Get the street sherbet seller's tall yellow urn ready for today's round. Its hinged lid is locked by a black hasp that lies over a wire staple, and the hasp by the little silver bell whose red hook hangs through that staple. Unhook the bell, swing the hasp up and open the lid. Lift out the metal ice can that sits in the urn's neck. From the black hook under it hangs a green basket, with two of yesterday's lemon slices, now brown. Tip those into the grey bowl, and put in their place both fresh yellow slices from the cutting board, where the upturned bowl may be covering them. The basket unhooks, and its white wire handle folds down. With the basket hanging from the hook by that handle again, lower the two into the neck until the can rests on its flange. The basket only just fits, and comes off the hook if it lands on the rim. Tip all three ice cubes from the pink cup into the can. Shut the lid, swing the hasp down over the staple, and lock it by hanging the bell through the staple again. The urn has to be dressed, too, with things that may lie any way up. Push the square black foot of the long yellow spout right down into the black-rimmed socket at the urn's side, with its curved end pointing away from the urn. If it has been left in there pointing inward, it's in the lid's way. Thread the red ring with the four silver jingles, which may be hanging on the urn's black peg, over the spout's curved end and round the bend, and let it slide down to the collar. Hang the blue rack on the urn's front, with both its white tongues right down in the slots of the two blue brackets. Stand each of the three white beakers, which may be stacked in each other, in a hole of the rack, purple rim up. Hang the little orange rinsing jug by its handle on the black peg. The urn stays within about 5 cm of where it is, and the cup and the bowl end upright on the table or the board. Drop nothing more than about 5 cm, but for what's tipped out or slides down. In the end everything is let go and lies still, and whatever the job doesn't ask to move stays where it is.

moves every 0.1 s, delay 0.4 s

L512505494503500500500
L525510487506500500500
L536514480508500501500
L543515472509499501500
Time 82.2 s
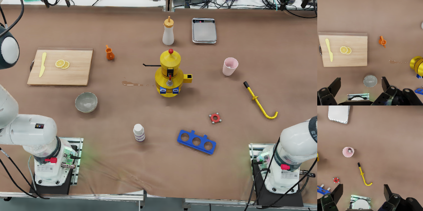C564 R633675444501600491599501517084e638618333 L392687460506599484600494501085e379622353

L544514467510499501500
L541513465511499501500
L538513465511498501500
L537514466511498501500
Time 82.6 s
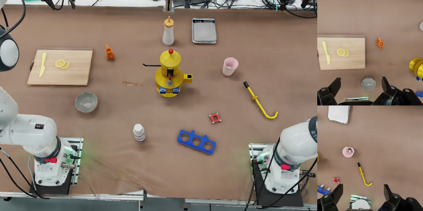C564 R633675444501600491599501517084e638618333 L398690459506599488600494500085e379621350

L536514467511498501500
L536515468511499501500
L536515469511499501500
L536514470512498501500
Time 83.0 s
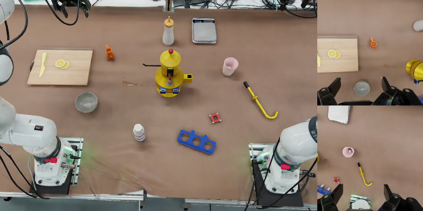C564 R633675444501600491599501517084e638618333 L412695452505600497600495499085e381618338

L535514470512498501500
L534513471512498501500
L533513471512499501500
L532512472512499502500
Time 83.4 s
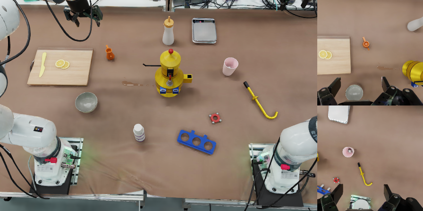C564 R633675444501600491599501517084e638618333 L425700445505600507600495498085e381617329

L532512473512499502500
L531512474512499502500
L532512475512499502489
L531511475512499502489
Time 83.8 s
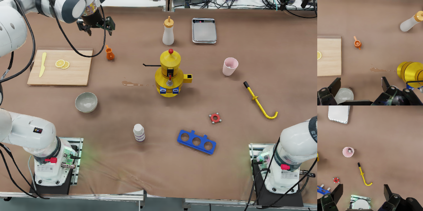C564 R633675444501600491599501517084e638618333 L437706437506599516600494498085e382617321

L531511476512499502490
L531511476513499502479
L532510477513499502479
L532510477513499502480
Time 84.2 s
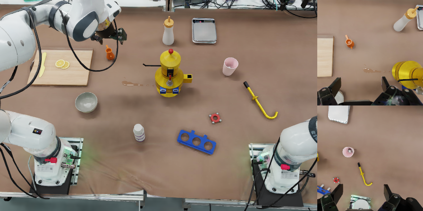C564 R633675444501600491599501517084e638618333 L450711430505597525600495498079e382617316

L532510478512499502495
L532510479512499501500
L532511482512499501500
L533512484512499501500
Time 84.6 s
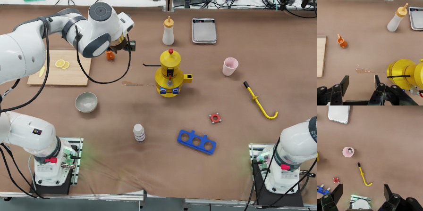C564 R633675444501600491599501517084e638618333 L462716422504594534600496497054e384617314

L535514485511499501500
L537516486511499500500
L540516486510499500500
L543515487509500499500
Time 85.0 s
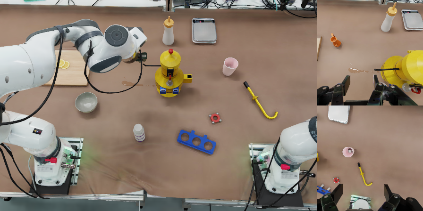C564 R633675444501600491599501517084e638618333 L473720414503590544600498497051e387618312

L545514487508500499500
L545513488508500499500
L546513487508499499500
L545512487506499498500
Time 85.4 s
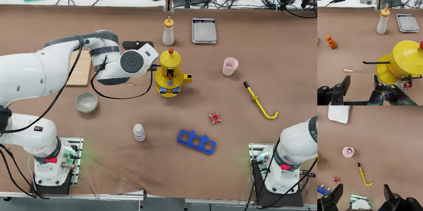C564 R633675444501600491599501517084e638618333 L482725406501584555600500498051e392619313

L538510491502499497500
L534510493500499497500
L528511496500499498500
L526510494502499499500
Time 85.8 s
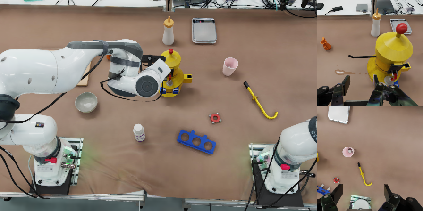C564 R633675444501600491599501517084e638618333 L493729400501576565600502497051e396619323

L523508493
L521505494503500499500
L518502497503500499500
L515501499504499499500
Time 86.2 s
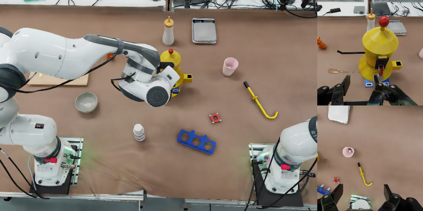C564 R633675444501600491599501517084e638618333 L501732397501574567600501497051e398621341

L514500500504499499500
L514501500504499499500
L514501499503500499500
L511501500
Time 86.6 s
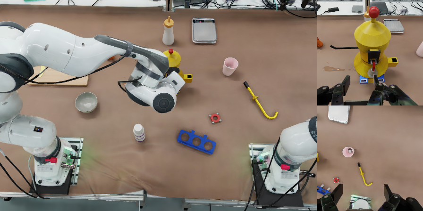C564 R633675444501600491599501517084e638618333 L506734394501573568600501497051e401624348

L508500502
L506498504
L505497504
L505497504
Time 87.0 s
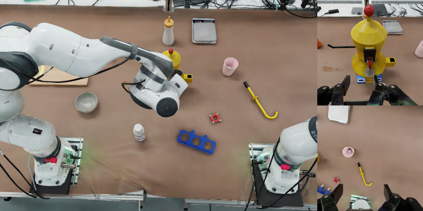C564 R633675444501600491599501517084e638618333 L508735393501572569600501497051e403626350

L505497503
L505497503
L505497503
L505497503
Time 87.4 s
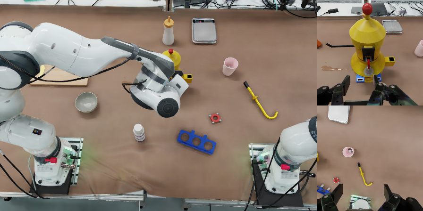C564 R633675444501600491599501517084e638618333 L509736393501572569600501497051e404626351

L505498502
L503500501
L502501501
hold
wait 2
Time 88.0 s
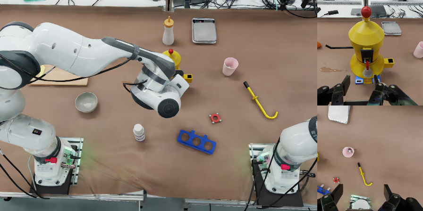C564 R633675444501600491599501517084e638618333 L510735393502571570600500497051e404626352

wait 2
L504508509500498500500
L507515516500497501500
L509521520499497501500
L509525518497498501500
L507523515497499501500
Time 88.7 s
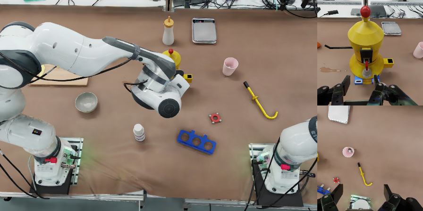C564 R633675444501600491599501517084e638618333 L510735394502571571600500498051e405627353

L504518513
L503511510
L502506507
L502504506
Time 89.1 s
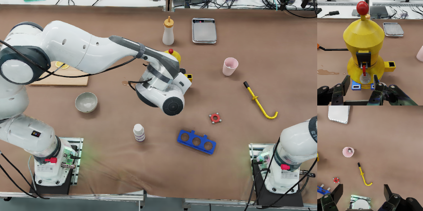C564 R633675444501600491599501517084e638618333 L512740399499570571600501500051e408631357

L501503505
L501503505
L501504506
L501503504
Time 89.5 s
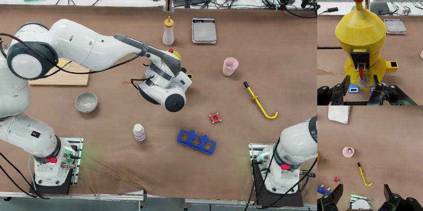C564 R633675444501600491599501517084e638618333 L513745403498571570600502501051e410634362

L501502503
hold
L502499500
L502498499
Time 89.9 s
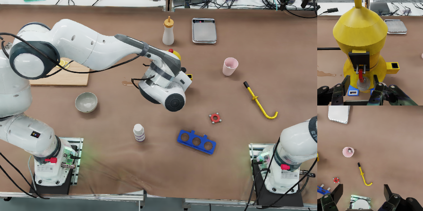C564 R633675444501600491599501517084e638618333 L513746405498571571600502501051e411635363

L502498499
L501498499
hold
L500499500500500499460
L500499499500500499460
L500499499500500499460
L500499500500500499468
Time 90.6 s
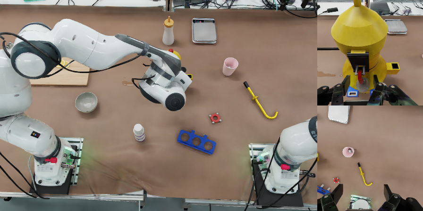C564 R633675444501600491599501517084e638618333 L513747405498571570600502501051e411635363

L500499500500500499477
L500499500500500500477
L500499500500501500477
hold
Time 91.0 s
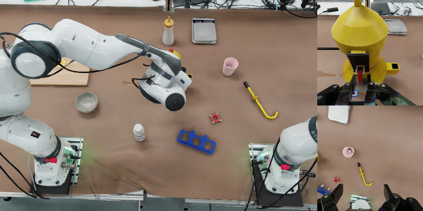C564 R633675444501600491599501517084e638618333 L513747405498571570600502501023e411635363

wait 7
L499493500
L499487500
L499482500
L499476500
L499477499
L499480498
L499485497
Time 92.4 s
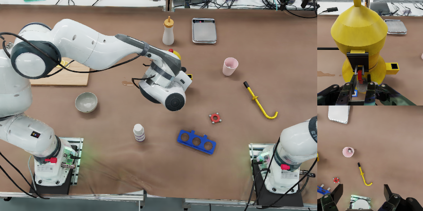C564 R633675444501600491599501517084e638618333 L513746405499571571600501501023e411635363

L499488497
L499491497
L496495499
L494498502
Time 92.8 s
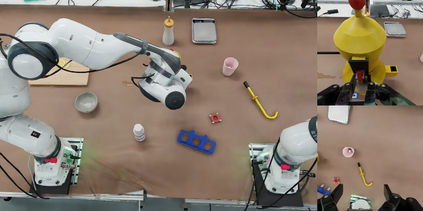C564 R633675444501600491599501517084e638618333 L513743406499570571600501501023e410634362

L493500503
L493500503
L493500503
L494499502
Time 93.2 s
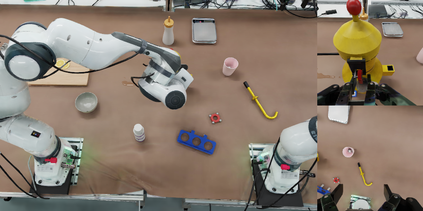C564 R633675444501600491599501517084e638618333 L515741404500571571600500499023e409633360

L496499502
L496498502
L496498502
L496498502
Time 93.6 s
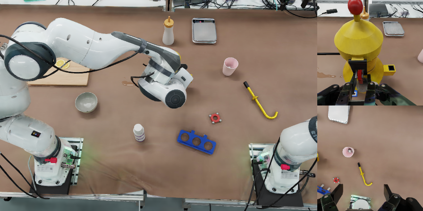C564 R633675444501600491599501517084e638618333 L514741405499571570600501500023e409633361

L496498502
L496498502
L496498502
L497498502
L497498501
L499498501
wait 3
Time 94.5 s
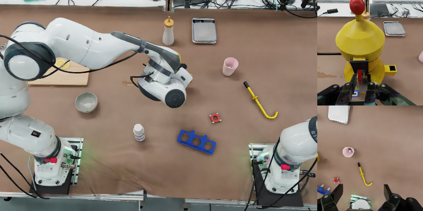C564 R633675444501600491599501517084e638618333 L513741405499571570600501500023e409633360

L500498493
L500497486
L501498474
L501499463
L508512461
L515526463
L518533469
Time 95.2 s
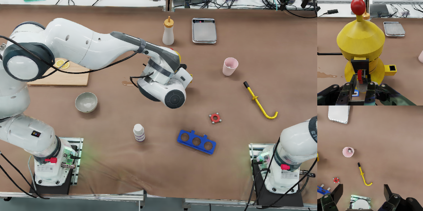C564 R633675444501600491599501517084e638618333 L513740404499571570600501500023e409632360

L524544476499499498490
L530552483498500498490
L535558487497500498490
L531551491497499498490
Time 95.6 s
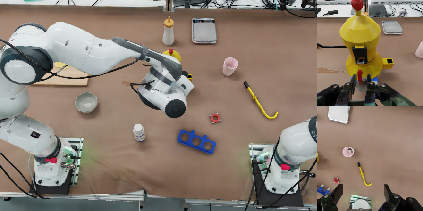C564 R633675444501600491599501517084e638618333 L514740395499570571600502499023e411632357

L532553490498499498490
L534554488
L536557486499500498490
L530549487
